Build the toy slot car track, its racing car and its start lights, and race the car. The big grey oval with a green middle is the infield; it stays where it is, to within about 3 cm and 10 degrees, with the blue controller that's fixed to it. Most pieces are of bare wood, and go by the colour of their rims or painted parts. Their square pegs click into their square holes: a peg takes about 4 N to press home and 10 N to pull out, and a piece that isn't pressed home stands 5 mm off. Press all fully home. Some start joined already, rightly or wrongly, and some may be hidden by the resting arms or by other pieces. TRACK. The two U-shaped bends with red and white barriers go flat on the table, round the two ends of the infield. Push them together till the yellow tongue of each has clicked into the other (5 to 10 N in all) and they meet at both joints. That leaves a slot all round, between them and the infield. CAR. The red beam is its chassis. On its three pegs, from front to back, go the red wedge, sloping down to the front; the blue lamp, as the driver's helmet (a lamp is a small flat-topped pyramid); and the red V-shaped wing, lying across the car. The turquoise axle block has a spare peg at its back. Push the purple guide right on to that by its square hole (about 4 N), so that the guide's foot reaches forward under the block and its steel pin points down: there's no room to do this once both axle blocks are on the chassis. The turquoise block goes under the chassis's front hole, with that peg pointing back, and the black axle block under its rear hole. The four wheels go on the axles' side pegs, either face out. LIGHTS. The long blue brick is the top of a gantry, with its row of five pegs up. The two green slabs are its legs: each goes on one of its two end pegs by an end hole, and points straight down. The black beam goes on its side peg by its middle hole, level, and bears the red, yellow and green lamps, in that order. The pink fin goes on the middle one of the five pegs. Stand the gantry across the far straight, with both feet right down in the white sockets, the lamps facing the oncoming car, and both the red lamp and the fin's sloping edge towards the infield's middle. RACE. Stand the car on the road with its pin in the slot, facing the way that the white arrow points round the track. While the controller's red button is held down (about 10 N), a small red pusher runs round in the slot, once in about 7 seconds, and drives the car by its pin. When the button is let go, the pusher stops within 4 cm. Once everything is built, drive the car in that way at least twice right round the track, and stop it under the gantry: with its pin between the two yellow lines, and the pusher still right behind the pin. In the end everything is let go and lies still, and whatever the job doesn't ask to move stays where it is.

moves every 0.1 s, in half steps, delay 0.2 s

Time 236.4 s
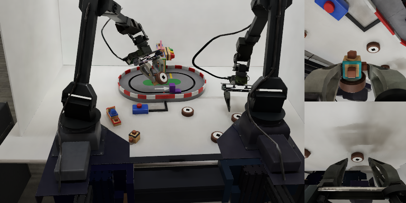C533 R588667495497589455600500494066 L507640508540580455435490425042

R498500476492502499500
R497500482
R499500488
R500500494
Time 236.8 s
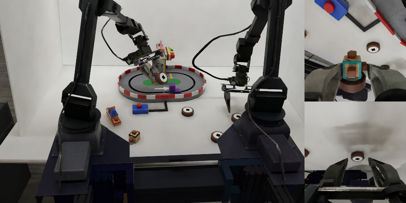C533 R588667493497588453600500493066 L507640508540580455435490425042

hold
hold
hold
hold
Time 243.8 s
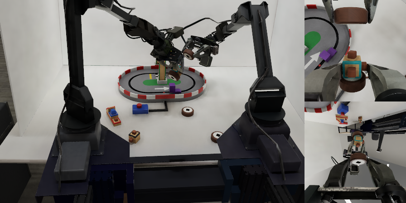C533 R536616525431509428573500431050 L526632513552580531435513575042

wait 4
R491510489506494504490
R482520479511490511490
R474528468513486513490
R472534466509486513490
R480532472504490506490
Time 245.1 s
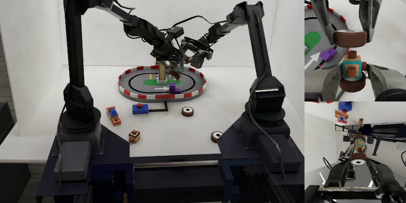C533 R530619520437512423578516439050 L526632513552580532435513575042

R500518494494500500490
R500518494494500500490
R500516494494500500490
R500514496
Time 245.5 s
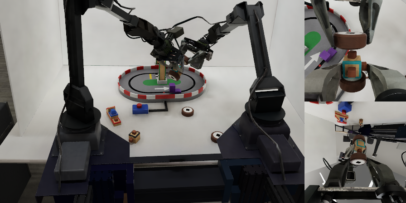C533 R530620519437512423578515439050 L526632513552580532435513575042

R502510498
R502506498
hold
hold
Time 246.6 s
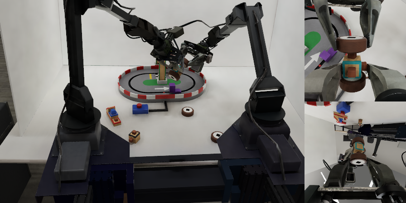C533 R530622519437510423578514438050 L526632513552580532435513575042

R494504494
R494502494
R496500496
R494502496
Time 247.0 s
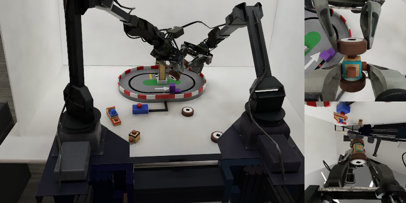C533 R530623518437510423577514438050 L526632513552580531435513575042

R492502493
R492502493
R494502496
R494502496
R492502495
R494500494
R494500496
R494502496
R494502496
R494500496
R492500495
R494500496
R492500495
R490498497
R492498497
R490496497
R492498497
R490498497
R490500495
R490498495
R490500495
R490500495
R490498495
R490500495
R490500495
R488500495
R490500495
R488498493
R490500495
R488498493
R488498495
R488496495
R490494495
R488494495
R488492495
R488492497
R488494495
R486496495
R486496493
R486496493
R486496493
R486496493
R486496493
R486496493
R486496493
R486496493
R486496493
R486498493
R486496493
R488496493
R486496493
R486494493
R500492504
R513488511500500500490
R528470530498498502490
R545454549496498502490
R537464541
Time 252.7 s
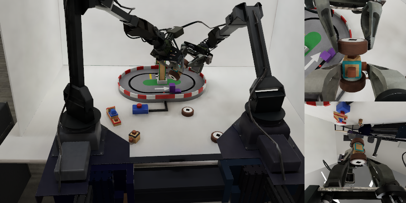C533 R531621519438509422578514439050 L526632513552579532435513575042

R522482524498502502490
R505494510
R498498504
R498496504
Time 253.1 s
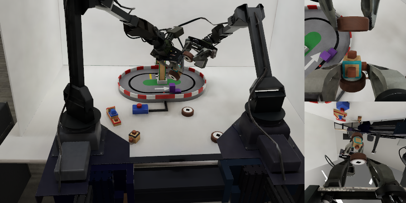C533 R535618523438507422578513439050 L526632513552579532435513575042

R500494504
R500496504
R500496504
R500496504
R498496504
R498496504
R500496504
hold
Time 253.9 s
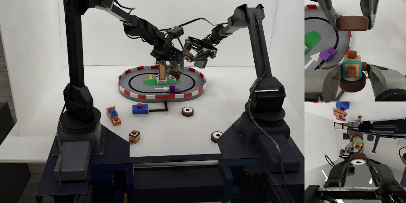C533 R535617523437507422578513439050 L526632513552580531435513575042

hold
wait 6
R493506491496506496490
R483512483491510491490
R480518476487514487490
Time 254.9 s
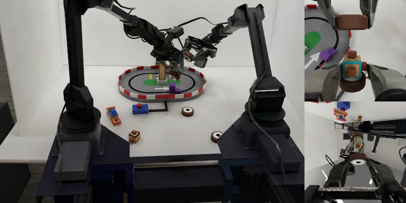C533 R535618524437507423578513438050 L526632513552580531435513575042

R478512474487516485490
R482508479493512491490
R485504483498506496490
R493498489
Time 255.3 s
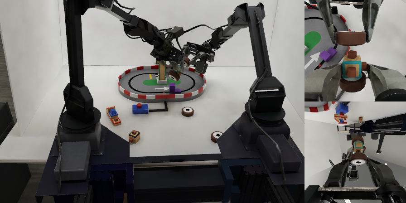C533 R531622521432506427573502432050 L526632513552580531435513575042

R497494492
R500494494
R500494496
R502492496
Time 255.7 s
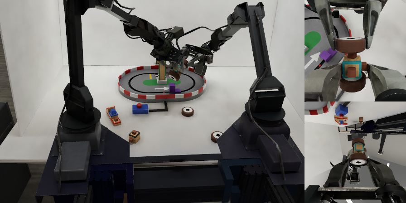C533 R530623519431506428572500431050 L526632513552580532435513575042

R502492496
R502494498
hold
hold
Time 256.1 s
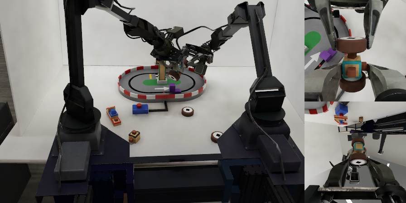C533 R530622519431506428572501431050 L526632513552580532435513575042

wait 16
R498502498
R496502496
R496504496
R496504496
R494504494
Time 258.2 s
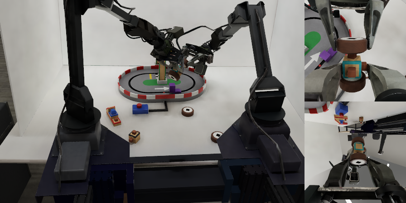C533 R530622519431507428572501430050 L526632513552580532435513575042

R494504494
R494502496
R496502496
R494504496
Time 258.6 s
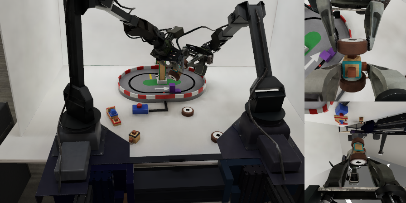C533 R530622518430507429571501430050 L526632513552580532435512575042

R492506495
R494504494
R494504496
R494504496
R494504496
R494504496
R494504496
R494502496
R494502496
R494504496
R496504496
R496502498
R496504496
R496502496
R496502496
R496504496
R496504496
R496502498
R494500496
R494502496
R494500496
R494500496
R494498498
R500494502
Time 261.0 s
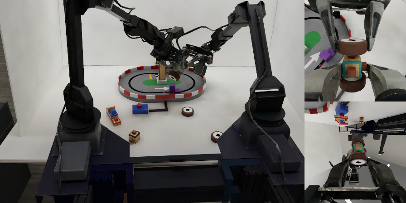C533 R529623517430507428572501430050 L526632513552579532435513575042

R500496500
R500494502
R500496500
R498498498
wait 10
R496502496
R493506491
R489510489
R487512485498496500490
R487512485
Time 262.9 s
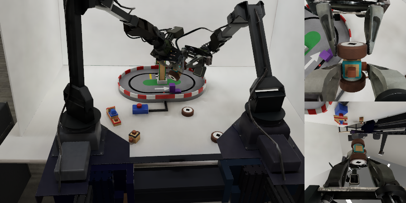C533 R528623517430506429571501430050 L526632513552580531435513575042

R485512485
R481516481498496502490
R481516481
R480518478496494502490 L502498504
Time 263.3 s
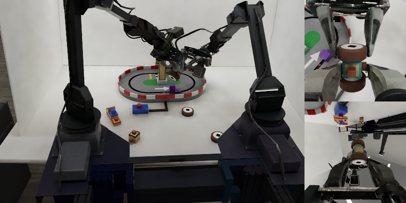C533 R528624516430506429571501430050 L526633512551580531435512575042

R476520476496492502490 L502496504
R478520476496492500490 L502496504
R478518478496492500490 L504496504
R480516478496492500490 L506494506
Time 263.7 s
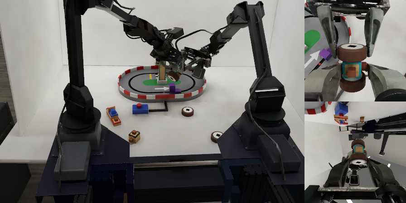C533 R527624516429505430570501429050 L525633512551581530436512575042

R480516478498492500490 L506494504
R480516478498492500490 L508492507
R480516478498492500490 L508494505
R480516478496492498490 L506492506
R480516478496492498490 L506492506
R480516478496492498490 L508492507
R491508489498496500490 L504496502502500498490
R500500498500500500490 L500498502502500500490
R498500498500500500518
R498502496500498500518
R498502498500498500515
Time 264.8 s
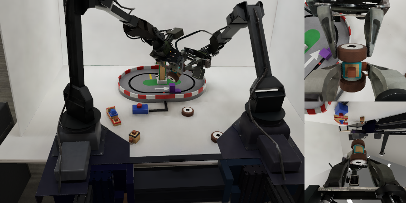C533 R527625516429504430570501429051 L525633512551581530436512576042

R508502505
R515504511
R515504511
R513504511
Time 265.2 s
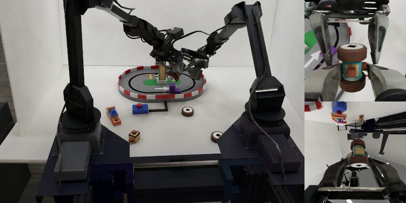C533 R525624513431504428572501431066 L525633512551580531435512575042

R526502522
R534502533
R545502543
R550504550
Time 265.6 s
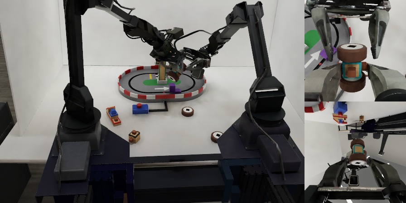C533 R528624516430504429571502430066 L525633512551580531435512575042

R543486543
R534468535
R509450491507494482500
R485440453516490467500
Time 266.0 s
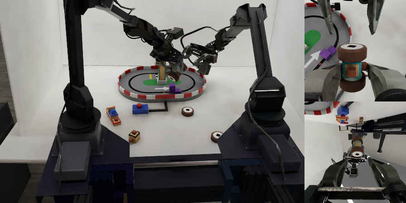C533 R536622523430504429571502430066 L525633512551580531435512575042

R476478440536492452500 L503508486502512506490
R476528438546496445500 L506520472503524514490
R487566459541500455500 L508538450506548529490
R498576476532500468500 L507556436509566537490
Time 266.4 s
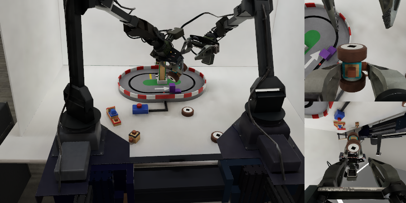C533 R535616517435527429573496432066 L526634511550581530438510578042

R501566488519500483500 L501564428511580543490
R501550492511500491500 L498566424509584545490
R498528494504498496500 L490568423509586545490
R498514496 L485562427507588543490
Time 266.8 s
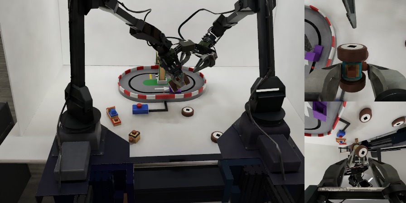C533 R534628513441550436571495430066 L526642500541590517473494596042

R496510496 L477564430505590540490
R496508494 L471564434503588540490
R496508496 L470562442501580536490
R496508496 L468562446500572534490
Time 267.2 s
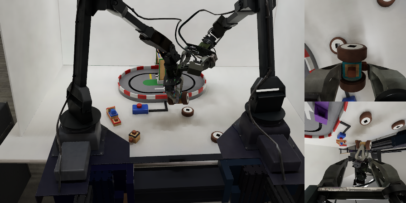C533 R534629513442552437571496430066 L523652488523597504531489594042

R496508496 L471562462500552526490
R498508496 L472566472499538520490
R500504498 L477558482497522512490
L483550489497508508490
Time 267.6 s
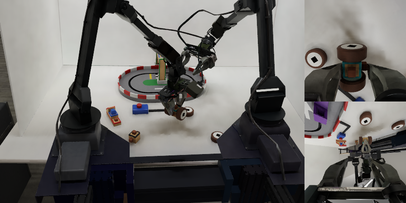C533 R534630513442552437572496431066 L519662481507600500567495574042

L486532493
L486520493
L489512491
L489510491
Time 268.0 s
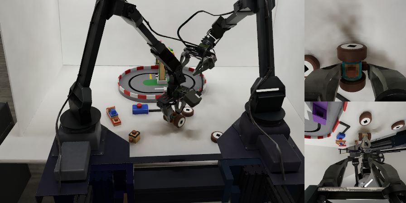C533 R534630513442552436572495431066 L518668480504600500572497570042

L492508493
L496504496
L496502498
L496502498
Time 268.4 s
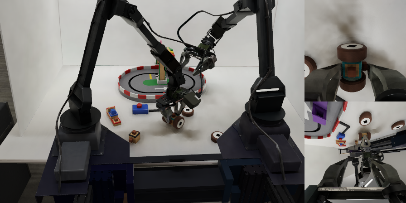C533 R534630513442551436572495431066 L517669479503600499572499570042

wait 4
L500502500
L500506498500500502490
L502510500
L502510500
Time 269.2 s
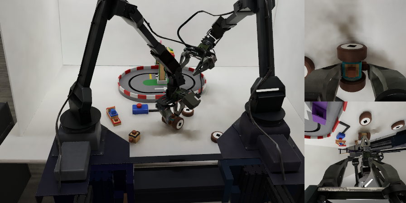C533 R534630513442551436572495431066 L517670479502600498571499570042

L508506501
L508500503
L506500502
L508500501
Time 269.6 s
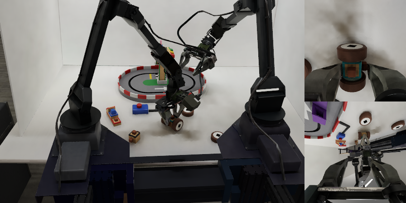C533 R534630513442551436572495431066 L516671478501600498571500570042

L504502500
L506502500
hold
L504500500
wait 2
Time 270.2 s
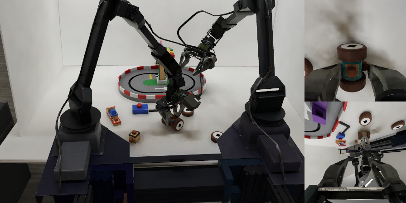C533 R534630513442551436572495431066 L517671479502600499571500570042

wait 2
L502502498500500500518
L502502496500500500518
L502500498500500500516
L502496500
L502496502
L502496502
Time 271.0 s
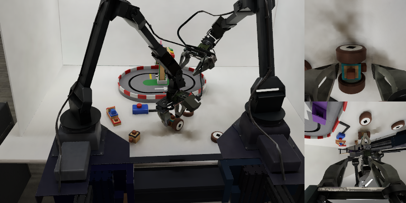C533 R534630513443551436572495431066 L517671478501600498572500570059

hold
L500476504
L500458504
L501436508
L501424508
L485420539504488494500
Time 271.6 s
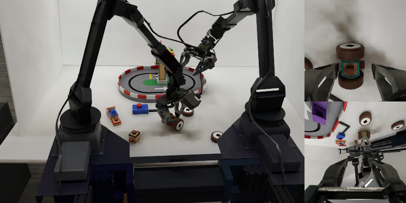C533 R534630513443551436572495431066 L516668478501600498572501570059

L469422566505478492500
L445426598507464490500
L428432611509458491500
R491512483506492494469 L414438610511456491500
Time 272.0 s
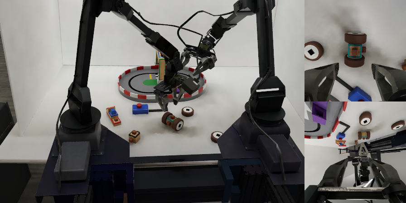C533 R534630513443551436572495431066 L513655484503600500566498575059

R484522471515484489469 L404442605511456491500
R472538444531464484481 L393448594511456493500
R464544423543448481500 L387450588511456493500
R468550415553436482500 L388454572511458493500
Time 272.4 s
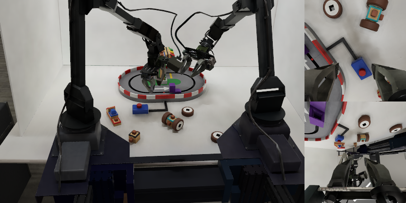C533 R533634510449557436576495435038 L498645502507600506544491590059

R474550416557430484500 L391458560511460493500
R483544429559426488500 L407466541510468495500
R489538437559424492500 L418474530508474497500
R490532447556422498500 L439484518506480498500
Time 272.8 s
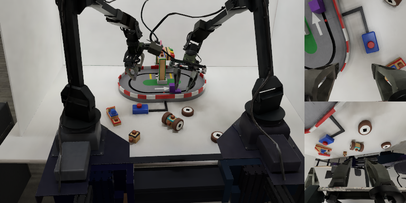C533 R528643496479580443595501468036 L479638515509599514520484597059

R487528455554420502500 L453490513504486498500
R485522461552420506500 L474496504502492500500
R481518462549418510500 L486500501
R479516464543424511500 L492500499
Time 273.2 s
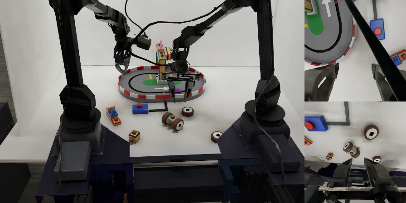C533 R526650486502595468599503516036 L470634518508598519509481598059

R476516468537428513500 L494502500
R480522472527442510500 L492502497
R482528479521452510500 L494500500
R487530487514472507500
